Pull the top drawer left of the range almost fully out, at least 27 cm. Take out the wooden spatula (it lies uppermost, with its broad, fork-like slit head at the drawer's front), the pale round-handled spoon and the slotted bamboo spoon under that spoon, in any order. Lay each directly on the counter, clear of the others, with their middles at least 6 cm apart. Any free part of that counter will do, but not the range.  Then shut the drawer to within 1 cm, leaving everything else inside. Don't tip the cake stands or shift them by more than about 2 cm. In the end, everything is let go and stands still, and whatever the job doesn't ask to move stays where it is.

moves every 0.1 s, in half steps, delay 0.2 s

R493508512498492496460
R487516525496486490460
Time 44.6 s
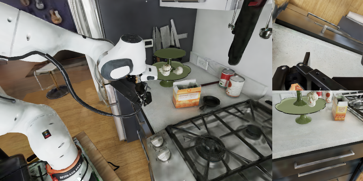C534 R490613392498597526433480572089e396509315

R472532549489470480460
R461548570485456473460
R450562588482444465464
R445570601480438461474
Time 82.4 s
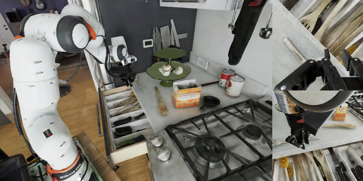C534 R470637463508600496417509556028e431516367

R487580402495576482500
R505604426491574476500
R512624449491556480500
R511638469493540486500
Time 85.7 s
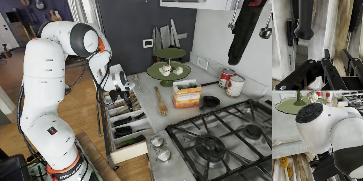C534 R470674442519597482466524591028e437524377

R497536516504500506476
R495536514504500506486
R498506510502500504495
R500484506
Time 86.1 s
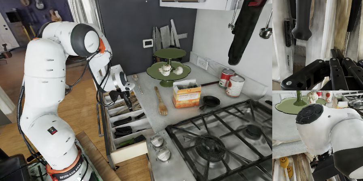C534 R470675444518597483465522591000e438525377

R498468504499502518500
R496452504498506534500
R498434502494506546500
R502422502492506552500
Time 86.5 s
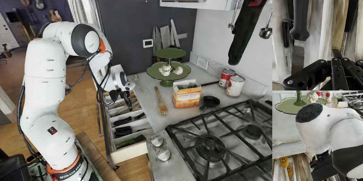C534 R469674444512598483467521592000e439525377

R500424502492504550500
R494432504494502546500
R490452506498500534500
R488470509501498522500
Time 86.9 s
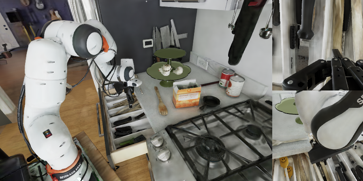C534 R471665443490597478467518593000e442524373

R486484509503496516500
R486490507503496512500
R488490507501496512500
R490490504500498510500
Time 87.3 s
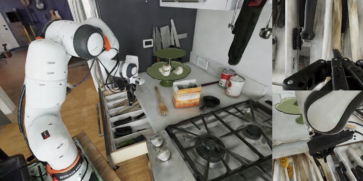C534 R470663444485596478467516593000e443524372

R496490506502498508500
R500492504
R500496502
hold
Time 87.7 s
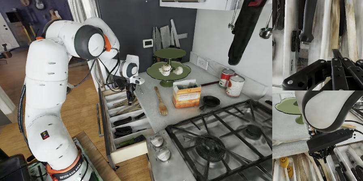C534 R469661444481596478465514593000e444524372

hold
hold
hold
hold
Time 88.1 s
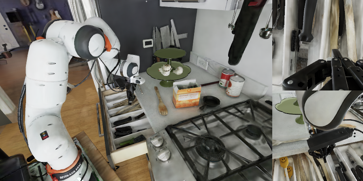C534 R469661444480596478464514592000e444524372

hold
R502508500502498490527
R502518500503498480527
R504532502506494464524
R504544500508492448515
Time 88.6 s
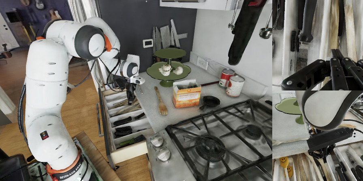C534 R469661445481596478464514592013e443524372

R500546498509492444506
R496540496511492445500
R496528494510496461500
R498520492509498474500
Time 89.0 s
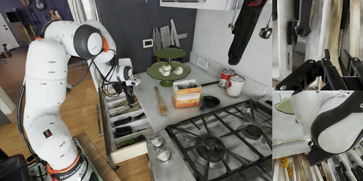C534 R470669446506598480464521591028e441524375

R502516494507500486500
R504520496508500490500
R502524498508500492500
R498530500506498494500
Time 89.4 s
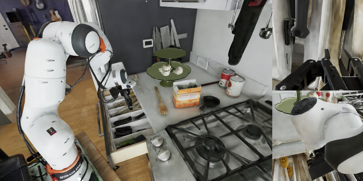C534 R470672445514597481465523591028e438525377

R496534500506498496500
R494534502506498496500
R496526502506500496500
R498520498504500494500
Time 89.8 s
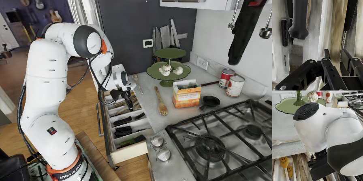C534 R470676445515597483465522591028e439526379

R500514498504500494500
R502508498504500494500
R502506498
R502506498
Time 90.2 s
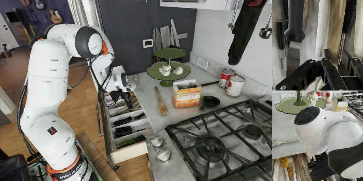C534 R470678445515597483465521591028e439527380

R500506498
R496504496
R496500496
R496498496
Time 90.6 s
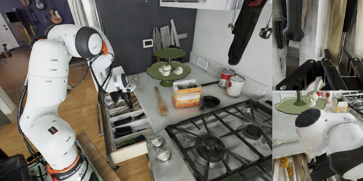C534 R470679445517597484466521592028e439527380

R498496496
R500496496
R500496498
R500496498
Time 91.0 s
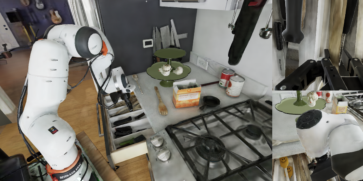C534 R470679445517597485465521592028e439527380

R500494498498500500473
R500494498498500500473
R500494498498500500476
R500494500500498500481
R500472500500498500481
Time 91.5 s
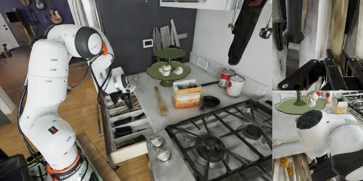C534 R470679445517597484466521592020e439527380

R500452500500500500481
R498438500497502516490
R494432498493504532490
R492432498490504547490
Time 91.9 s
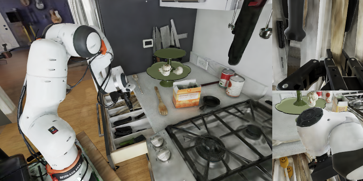C534 R470675445517597484466521592020e438525378

R498432502490506552490
R500442510492504550490
R499452516496504548490
R495472520500500534490
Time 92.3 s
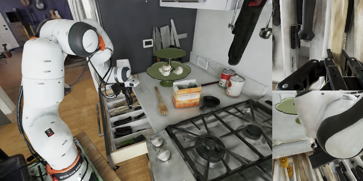C534 R470665442495598478467519592020e439522373

R493488522501500524490
R491500522501498516490
R491506522503498512490
R493508522503498512490
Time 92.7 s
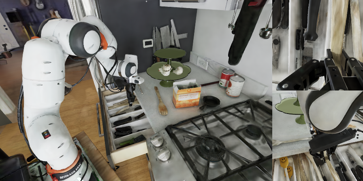C534 R470660442485596477466517593020e441522371

R497506520503498512490
R501506518502500510490
R503504514502500506490
R502504508
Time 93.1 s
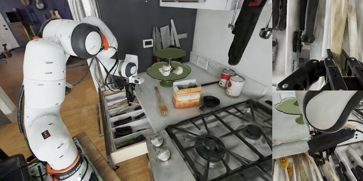C534 R469661444482596478465515592020e442523372

hold
hold
R498496498
R500496496
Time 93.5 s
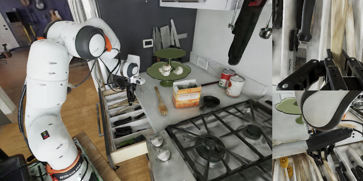C534 R469662445480596478465513593020e444525373

R500496496
R500496496
R500496496
R500496496
R500496496
R500496496
R481494489498492498490
R461492482498484500490
R422490466498466500490
R392488451498452498490
R377470442500436496490
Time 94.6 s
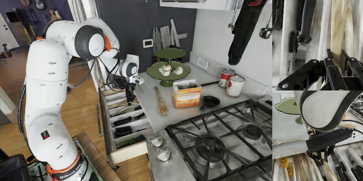C534 R465661444480595477459513590020e442523372

R381452435504426492490
R425422443511418485490
R468402451517416479490
R510384463523416475490
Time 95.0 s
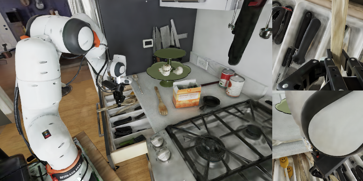C534 R445656438486595471432512572020e431517366

R535376468525416475490
R559388469523422477490
R575404467521430481490
R610440461517442487490
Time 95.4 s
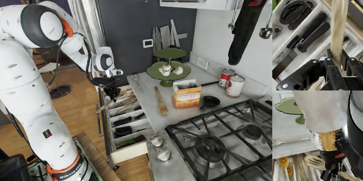C534 R447639434504597478409513540020e416509353

R638470456514452493490
R662494454512458497490
R674506456508460500490
R678510458508460500490
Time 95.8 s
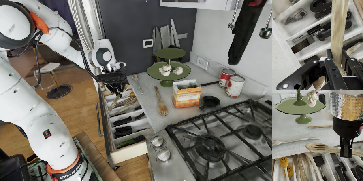C534 R464630427512598486403514517020e409506344

R679514464506458500490
R677518472506460500490
R677522478506460500490
R644550491504468498490
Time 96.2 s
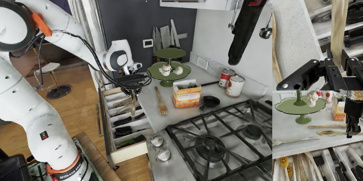C534 R489630417511599491401511500020e415507344

R608578503504476498490
R565584515502484498490
R537576522500488496490
R527552523500490496490
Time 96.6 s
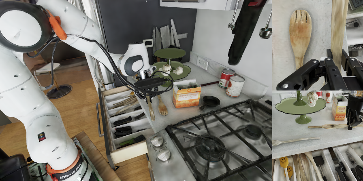C534 R505637412511599494401510490020e424508347

R525532521502492494490
R523516521504494494490
R523510519504496494490
R523508517502496494490
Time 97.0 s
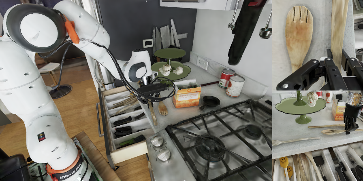C534 R506643413510599494401509488020e429510350

R521508515502496494490
R521508515502496494490
R521508515502496494490
R519508513502496496490
R512508509
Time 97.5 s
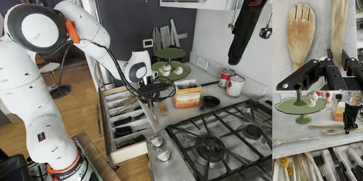C534 R507643414511599495401511486020e429510351

R508506506
R504502502
hold
hold
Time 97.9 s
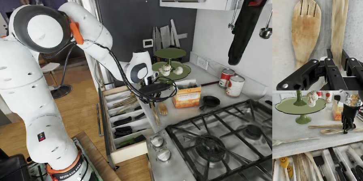C534 R509644415512599495402511485020e431511352

hold
R498498498
R498498498
R498498498
R498498498
R498498498
R498498498
R498498498500502500516
R498498498500502500516
R496476498500500500516
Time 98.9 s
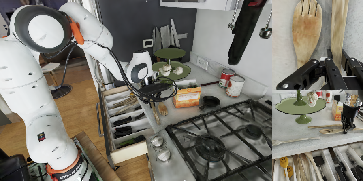C534 R509644415512599495402512485020e431511352

R494456498500500500508
R456438496500514500500
R418430492498530500500
R361446490498548502500
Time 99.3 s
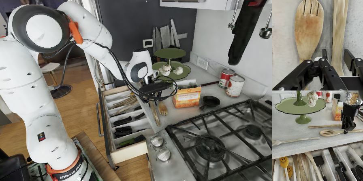C534 R509641416514599496402513487035e428510350

R319468486500558502500
R297492485500566502500
R291506482500570502500
R297518481500572502500
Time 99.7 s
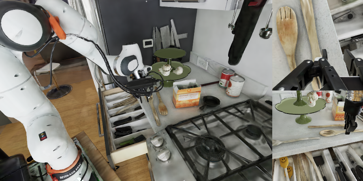C534 R490635417513599492402514513035e417507345

R303524485500572502500
R309530489498572502500
R313532493498572502500
R316532495498572500500
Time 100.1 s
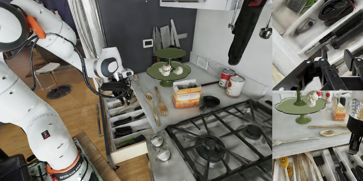C534 R461639418509599489413513547035e406506341

R316532497498572500500
R316532497498572500500
R318532496498572502500
R326542498498572502500
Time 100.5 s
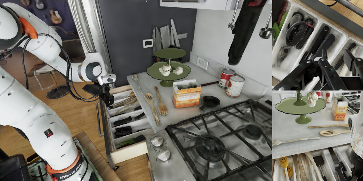C534 R434644420505599487435513575035e401507339

R336552500498572502500
R382580503498552502500
R426606507498534504500
R468614507498518508500
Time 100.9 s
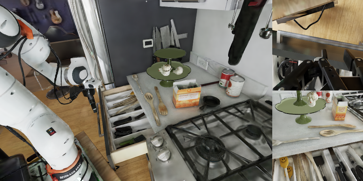C534 R411650421503599486464514592035e400507343

R494614508496512510500
R502590510497508512500
R503564512497506512500
R505540516496504510500
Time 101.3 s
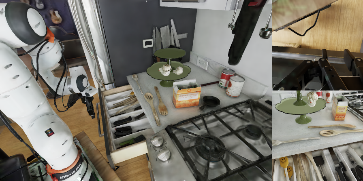C534 R410665420503599486470514594035e409509354

R509526520498502506500
R517518521
R525514521502502500500
R547510526504502498500
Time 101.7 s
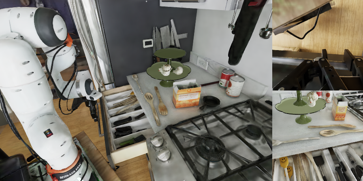C534 R411669421500599485471515595035e418511361

R566508531504500494500
R590506538506500492500
R608506543507500488500
R630506550509500486500
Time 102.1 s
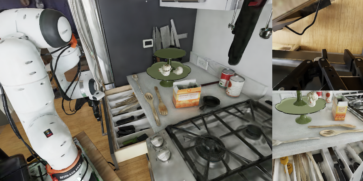C534 R418670424504599487471514595035e421512363

R647508555509498484500
R659508559509498482500
R665510560509498480500
R663510561509498480500
